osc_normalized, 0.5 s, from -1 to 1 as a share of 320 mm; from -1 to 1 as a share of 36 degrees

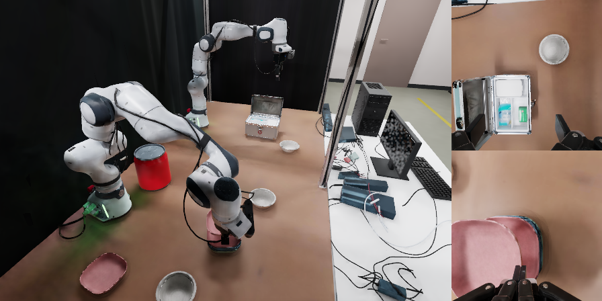R 587 -594 135, -12 33 -94, 31 -88 -35, 2. L 620 462 466, 8 3 -100, -4 -100 -3, 87. Camera 782 -1179 875, -27 82 -51, 95 31 0

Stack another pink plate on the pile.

[0.000, -0.009, -0.136, 0.008, 0.016, -0.017, 1.00, 0.000, 0.000, 0.000, 0.000, 0.000, 0.000, -0.98]
